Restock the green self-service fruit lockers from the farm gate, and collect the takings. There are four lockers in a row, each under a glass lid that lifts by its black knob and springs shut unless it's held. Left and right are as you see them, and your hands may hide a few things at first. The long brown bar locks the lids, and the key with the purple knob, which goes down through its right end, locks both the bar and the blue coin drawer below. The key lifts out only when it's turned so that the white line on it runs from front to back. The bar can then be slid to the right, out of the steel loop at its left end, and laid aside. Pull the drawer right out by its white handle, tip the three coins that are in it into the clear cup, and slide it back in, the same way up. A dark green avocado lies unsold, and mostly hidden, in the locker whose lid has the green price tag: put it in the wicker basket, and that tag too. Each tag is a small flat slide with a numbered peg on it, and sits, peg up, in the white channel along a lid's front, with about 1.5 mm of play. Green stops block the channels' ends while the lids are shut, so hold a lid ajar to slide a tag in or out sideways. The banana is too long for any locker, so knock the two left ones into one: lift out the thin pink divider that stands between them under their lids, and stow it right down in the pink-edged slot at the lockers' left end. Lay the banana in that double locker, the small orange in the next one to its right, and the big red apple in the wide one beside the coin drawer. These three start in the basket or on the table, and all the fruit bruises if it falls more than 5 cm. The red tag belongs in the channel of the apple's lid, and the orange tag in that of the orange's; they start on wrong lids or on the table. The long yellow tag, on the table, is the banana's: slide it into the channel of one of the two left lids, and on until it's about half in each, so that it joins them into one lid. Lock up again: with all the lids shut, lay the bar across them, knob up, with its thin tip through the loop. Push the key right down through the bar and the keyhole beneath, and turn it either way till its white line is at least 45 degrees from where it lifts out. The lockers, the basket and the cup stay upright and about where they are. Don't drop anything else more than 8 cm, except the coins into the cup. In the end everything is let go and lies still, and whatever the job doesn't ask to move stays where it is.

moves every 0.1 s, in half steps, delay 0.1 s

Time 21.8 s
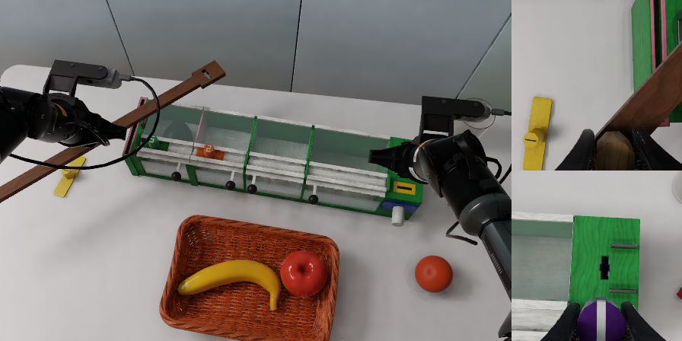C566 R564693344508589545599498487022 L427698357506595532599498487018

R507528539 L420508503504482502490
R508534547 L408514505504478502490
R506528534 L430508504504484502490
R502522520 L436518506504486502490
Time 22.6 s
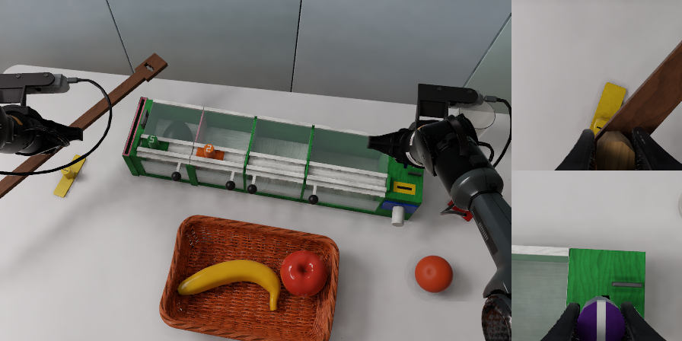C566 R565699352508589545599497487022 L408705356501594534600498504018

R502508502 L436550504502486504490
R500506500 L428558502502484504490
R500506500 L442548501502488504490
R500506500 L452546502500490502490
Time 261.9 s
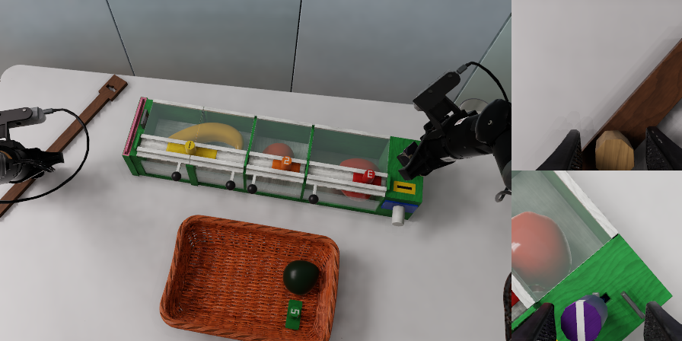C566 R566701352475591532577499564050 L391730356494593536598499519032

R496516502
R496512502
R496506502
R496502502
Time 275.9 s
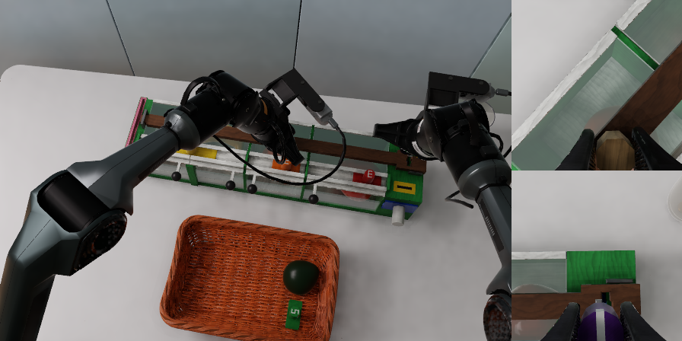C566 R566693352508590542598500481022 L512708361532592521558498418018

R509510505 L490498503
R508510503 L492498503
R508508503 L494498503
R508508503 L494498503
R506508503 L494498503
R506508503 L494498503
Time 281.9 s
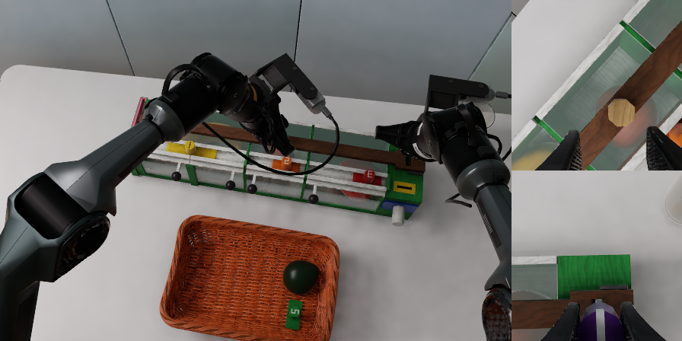C566 R568696353510590543598499481022 L507696360530593522557501418033

R498502496
R498502496
R498502496
R497502494
R498500496
R498500496
R498500496
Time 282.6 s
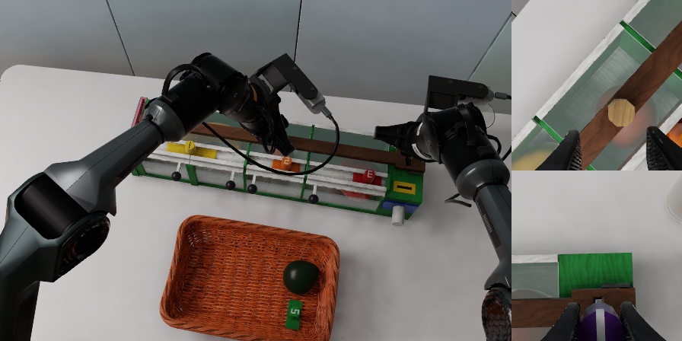C566 R567696353509590542598499480022 L507696360530593522557501418033

hold
hold
hold
hold
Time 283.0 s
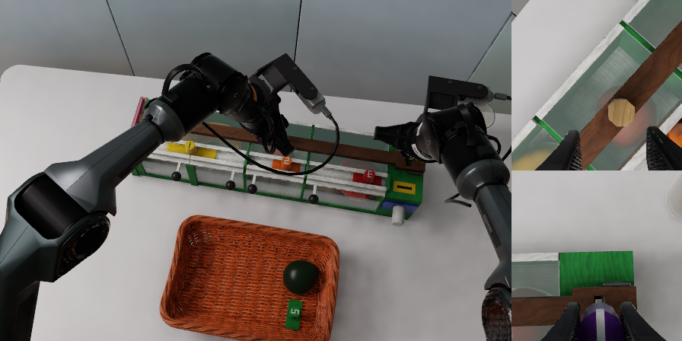C566 R567697352509591541598499480022 L507696360530593522557501418033

hold
R502500500
R502502500
R502504500
R500508500
R500510500
R500510500
R500510500
R500510500
R500508500
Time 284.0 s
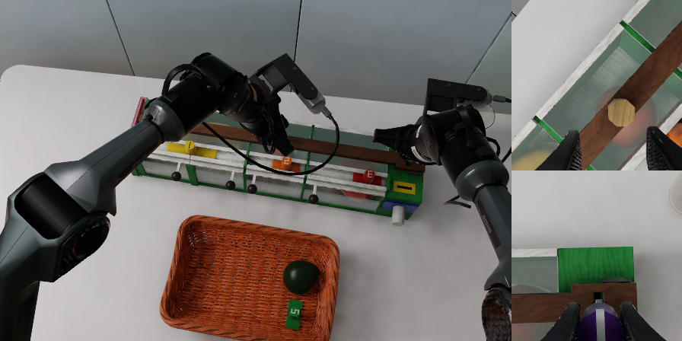C566 R567698352509591541598499480022 L507696360530593522557501418033

R500506502
R500506500
R498506500
R498506500
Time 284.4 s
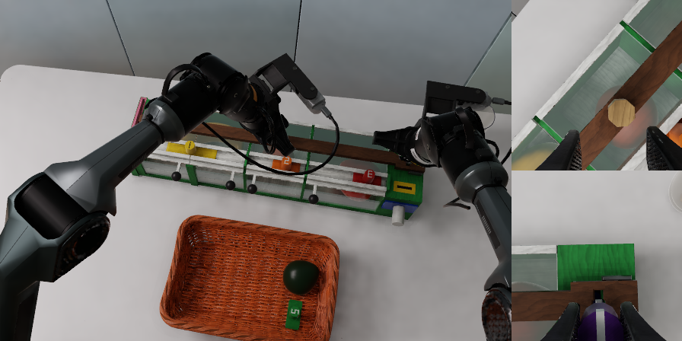C566 R567699351509591541598499481022 L507696360530593522557501418033

R500506500
R500508500
R500508498
R500510496
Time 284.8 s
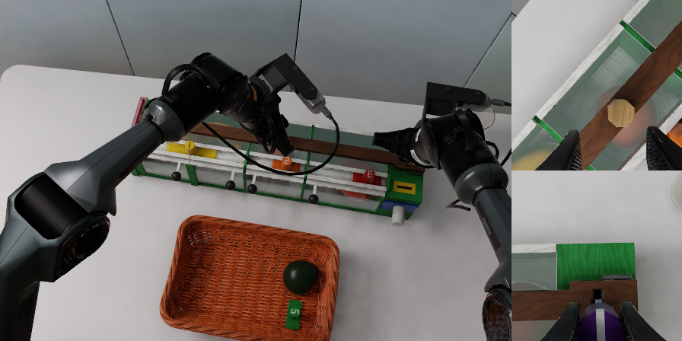C566 R567699351509591541598500480022 L507696360530593522557501418033

R498512496
R498514496
R498518496
R498524498
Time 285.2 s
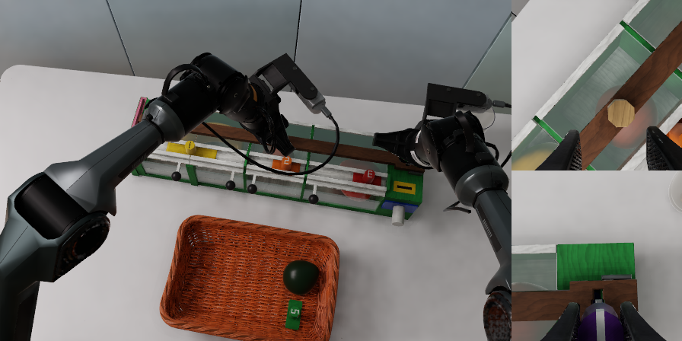C566 R567699351509590542598500480022 L507696360530593522557501418033

R498528500
R500500500500500500490
hold
hold
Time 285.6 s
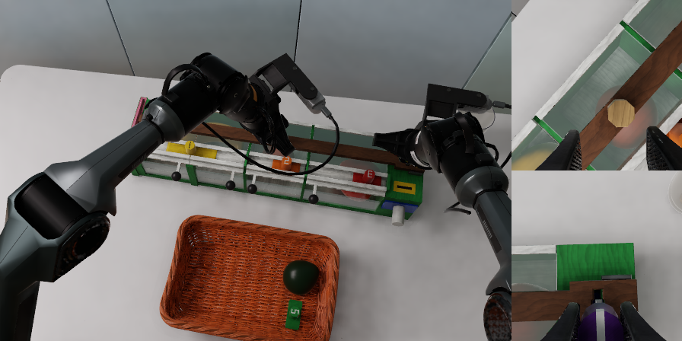C566 R567699351509590543598500480022 L507696360530593522557501418033

hold
R500500500
R500498500
R500492500
R498488500
R498482502
R498476504
R499474510
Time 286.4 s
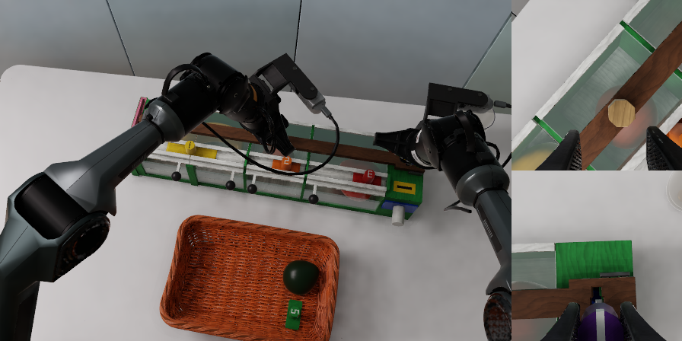C566 R567698351509591541598500479022 L507696360530593522557501418033

R501474512
R504484514
R504496514500500500490
R503506510
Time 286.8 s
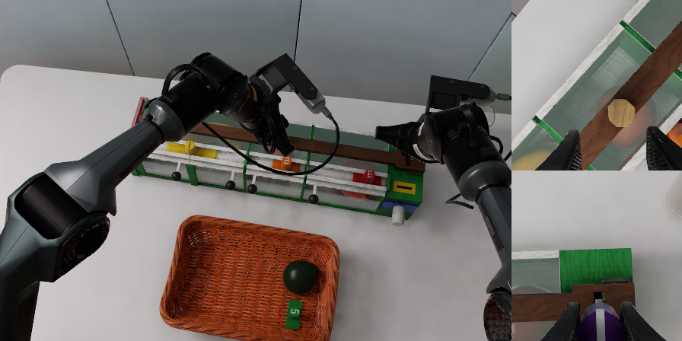C566 R567695352509590542598500480022 L507696360530593522557501418033

R503512506
R502508504
R502504504
R500502504
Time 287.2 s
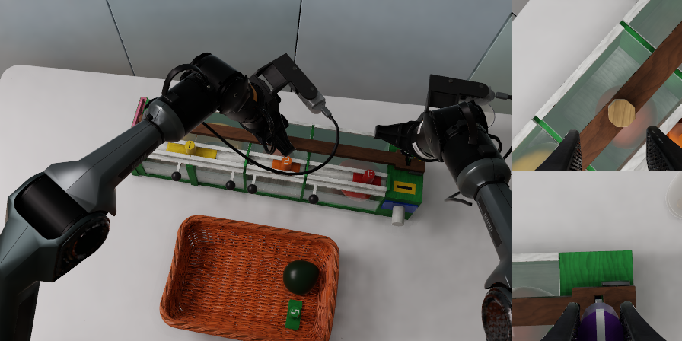C566 R567696352509591541598500479022 L507696360530593522557501418033

R500502504
R500502504
R500502504
R500500504
R500500504
hold
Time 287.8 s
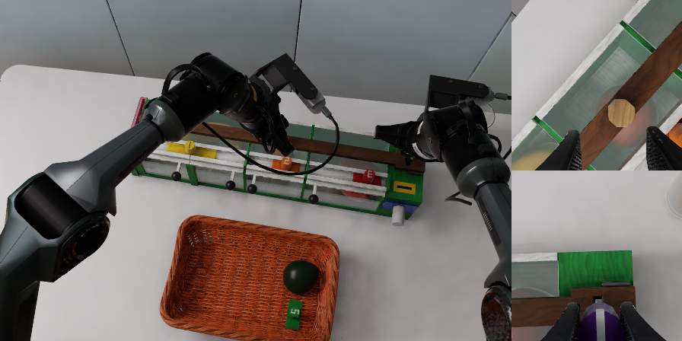C566 R567697353509591541598500479022 L507696360530593522557501418033

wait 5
R500502500500498498490
R500504500
R500506502
R500508500
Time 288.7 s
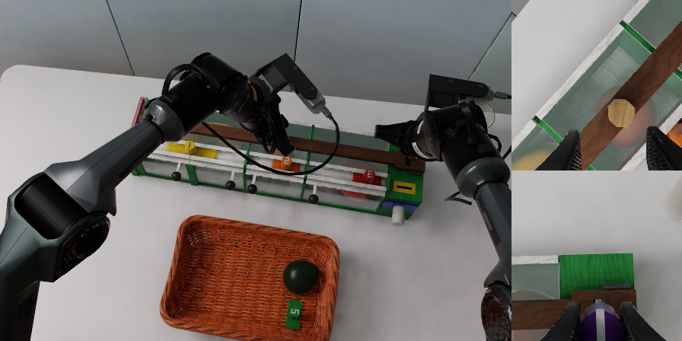C566 R567697353509591542598500480022 L507696360530593522557501418033

R502508498
R502508496
R502510496
R501510494
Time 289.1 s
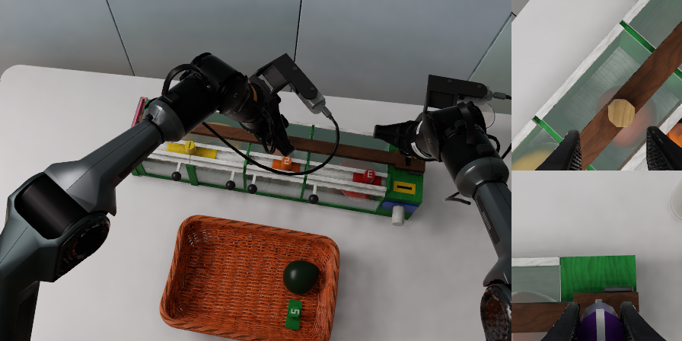C566 R567697353508590542598500480022 L507696360530593522557501418033

R501510494
R499510492
R499508492
R499510490
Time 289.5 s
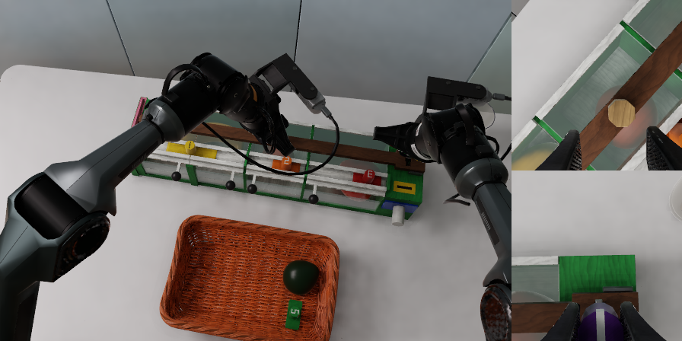C566 R567698353509590542598500481022 L507696360530593522557501418033

R499508492
R499508492
R499506492
R497508490500500500490
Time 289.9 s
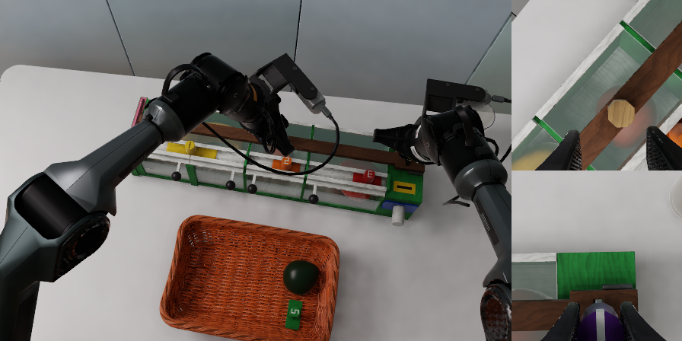C566 R567699353509590542598500481022 L507696360530593522557501418033

R497510490
R497514490
R497516490
R497522490
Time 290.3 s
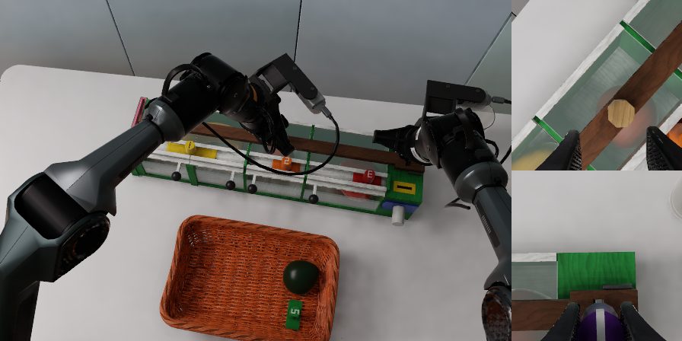C566 R567699353509590543598500481022 L507696360530593522557501418033

R497528490
R497530492
R500500500500500500490
hold
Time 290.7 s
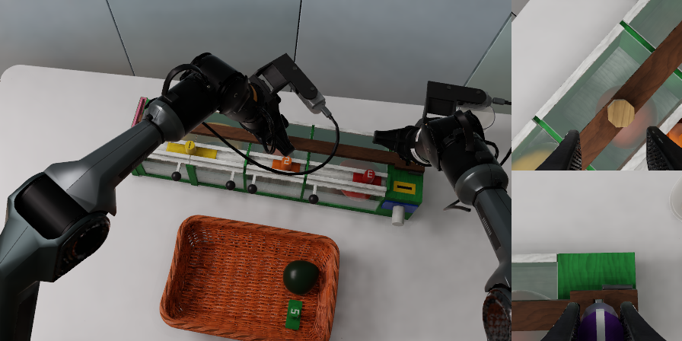C566 R567699353509589544598500481022 L507696360530593522557501418033

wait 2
R498502500
R498498500
R500492500
R498488500
R498482500
R498478498
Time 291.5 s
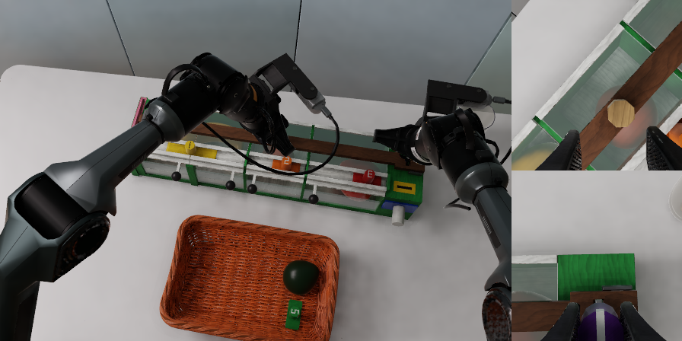C566 R567698353509590544598500481022 L507696360530593522557501418033

R497476494
R497476492496500500490
R497482492
R497490492498502500490
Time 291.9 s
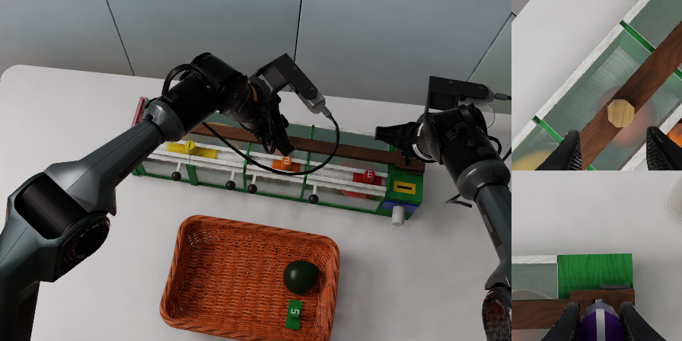C566 R568696353509590542598500480022 L507696360530593522557501418033

R499498494
R500500496
R500500496
R498500496
R500500496
R500500496
R500500496
R500500496
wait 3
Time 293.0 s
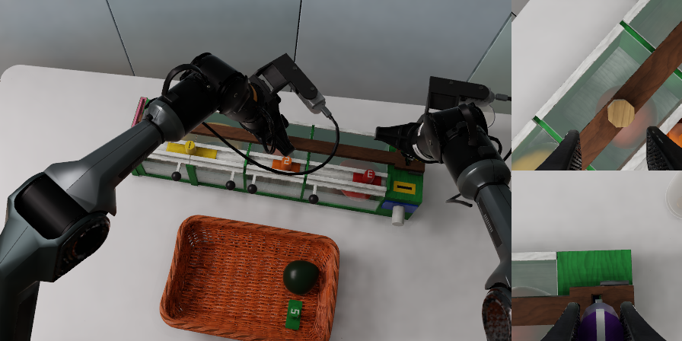C566 R568697352509591541598500480022 L507696360530593522557501418033

R498496500
R498496500
R498496500
R498496500
R500496500
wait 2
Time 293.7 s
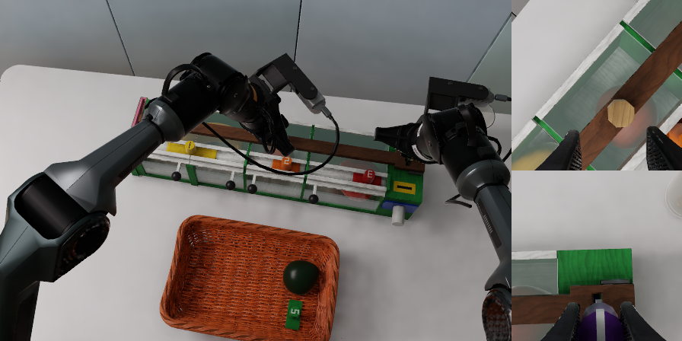C566 R567697352509591541598499480022 L507696360530593522557501418033

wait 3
R500502502
hold
R500504504
R500508504
R500510504
R500512502
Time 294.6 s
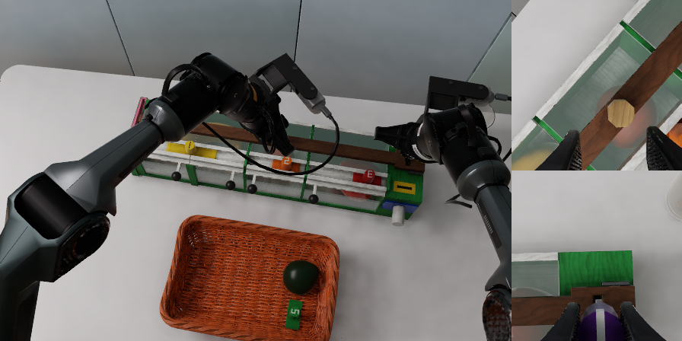C566 R567696352509590542598500480022 L507696360530593522557501418033

R500514500
R500516498
R500516498496498500490
R500516496
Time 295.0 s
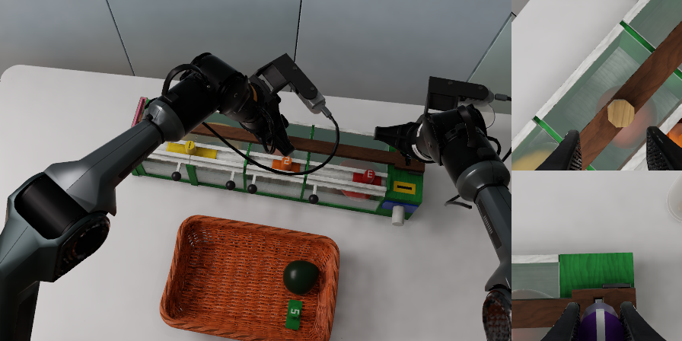C566 R567697353509590543598500480022 L507696360530593522557501418033

R500516496
R500518496
R500518496
R498516496
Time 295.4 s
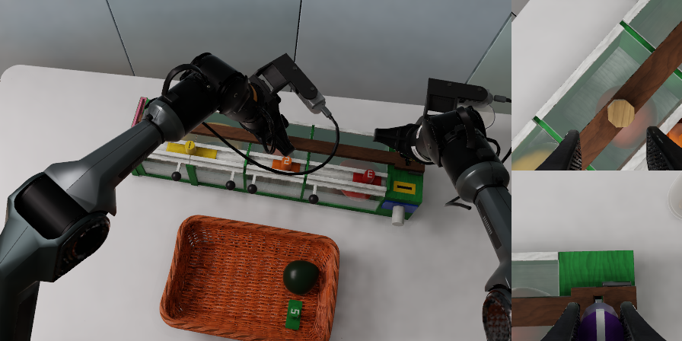C566 R567698352509590542598500480022 L507696360530593522557501418033

R497516494
R497516494
R497516494
R498514496
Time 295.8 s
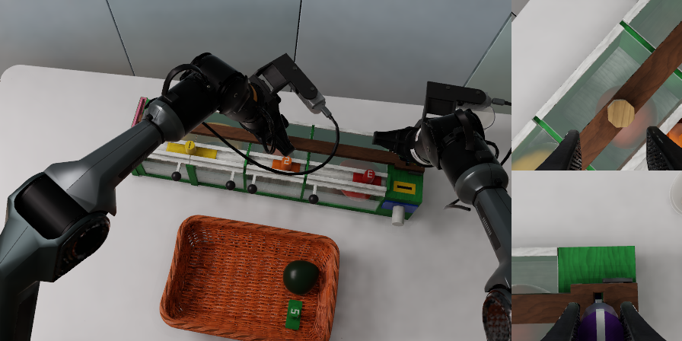C566 R567699352508590542598500481022 L507696360530593522557501418033

R498514496
R497516494
R498520496
R500524496
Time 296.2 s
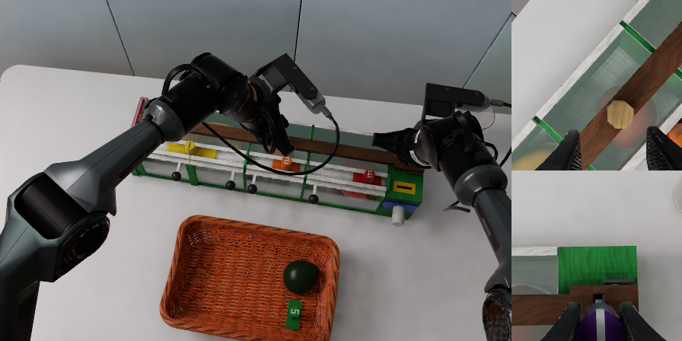C566 R567700352508590543598500481022 L507696360530593522557501418033

R500522498
R500526500
R500530500
R502530500
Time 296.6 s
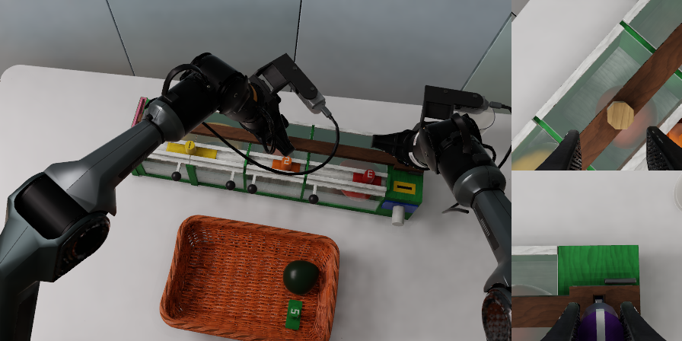C566 R567701352508590543598500481022 L507696360530593522557501418033

R504532500
R504534500
R502532500
R504528500
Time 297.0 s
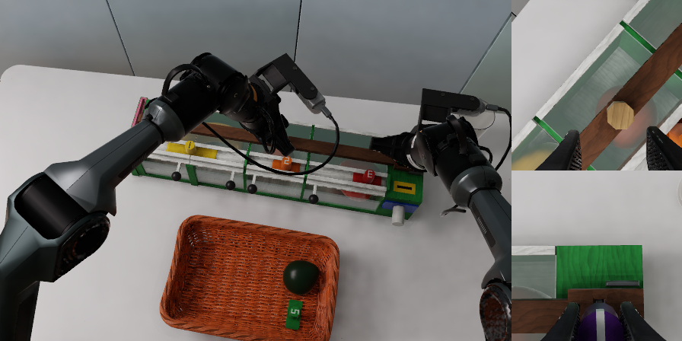C566 R567704352508590543598500482022 L507696360530593522557501418033

R504524500
R504522500
R504518498
R504516498
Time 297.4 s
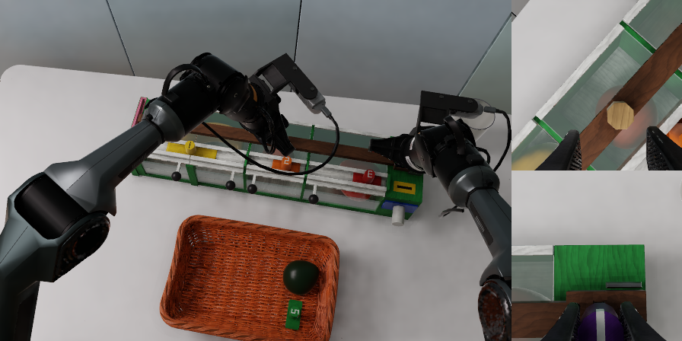C566 R567705352508590543598500482022 L507696360530593522557501418033

R504514498
R504514498
R502512498
R502508498
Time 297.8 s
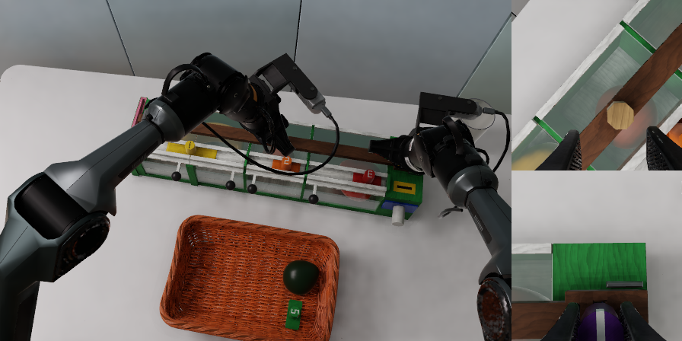C566 R567706352508590542598500482022 L507696360530593522557501418033

R502504500
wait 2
R500502498500496500490
R500502498500490498490
R498502498500478498490
R498502498498468498490
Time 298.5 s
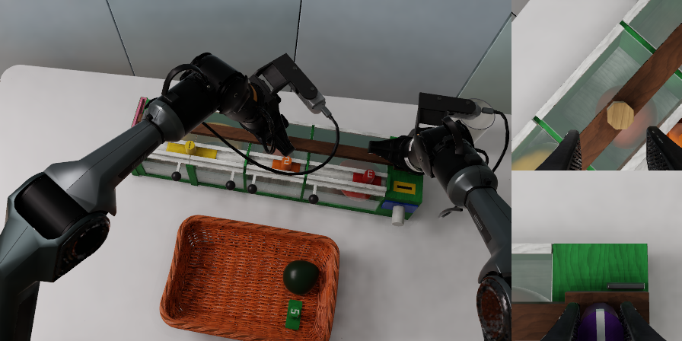C566 R567707352508590542599499484022 L507696360530593522557501418033

R500502498498458500490
R500502498500454500490
R498502496500450498490
R498502496500450498490
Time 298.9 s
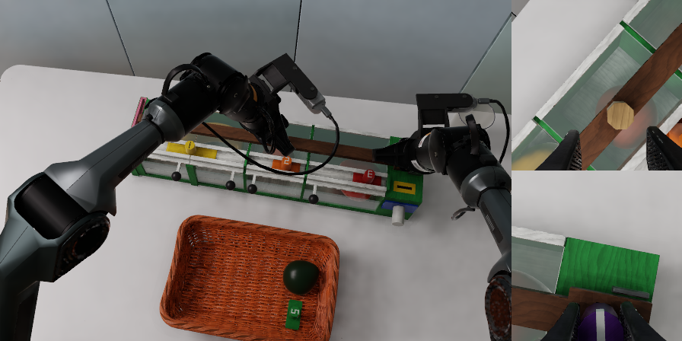C566 R567707352498591542600500505022 L507696360530593522557501418033

R498502496500450498490
R498502496500450498490
R498502496498450498490
R498502496498450498490
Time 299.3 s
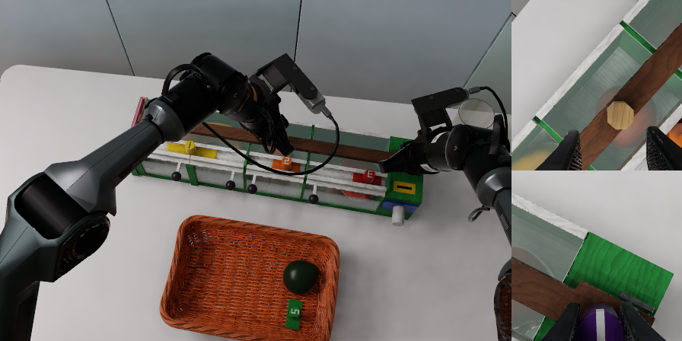C566 R566707352486590541594499535022 L507696360530593522557501418033

R498502496498450498490
R498502496498448498490
R498502496498448498490
R497502494498448498490
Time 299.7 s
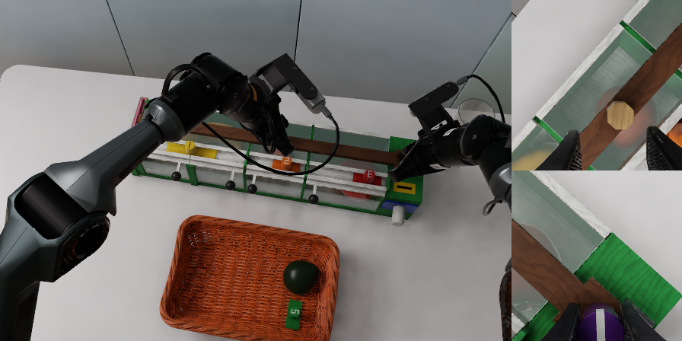C566 R566707352476591535581499559022 L507696360530593522557501418033

R498502496498452500490
R498502496498454500490
R498502496498464500490
R498502496500472500490
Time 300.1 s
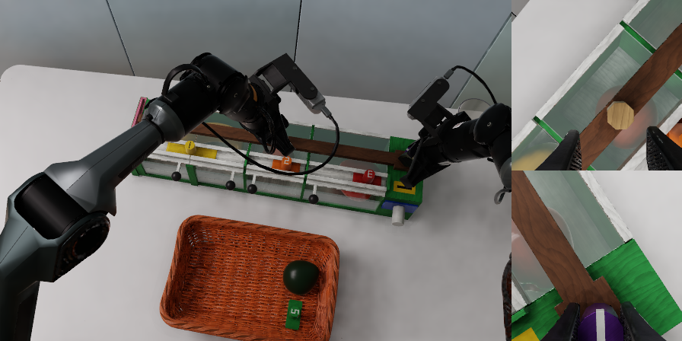C566 R566707352469591528566499575022 L507696360530593522557501418033

R500502496500484500490
R500502496498490502490
hold
hold
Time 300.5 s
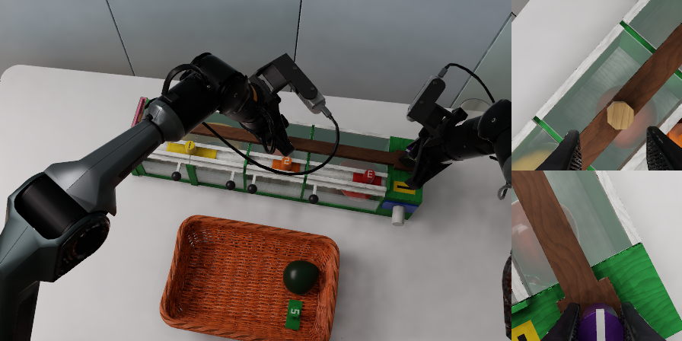C566 R565707352467591526559498581022 L507696360530593522557501418033

hold
hold
hold
hold
